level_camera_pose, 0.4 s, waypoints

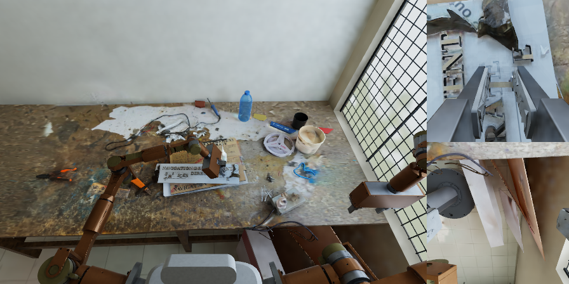R 492 720 281, -2 100 -1, 100 2 -1, 84. L 33 999 598, 51 86 -10, -13 -4 -99, 16. Camera 1053, -1 78 63, 100 2 0
R623680320498600499600502499084 L508750400551586490487496401016

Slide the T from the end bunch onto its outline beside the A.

L507750401551586492491496401014
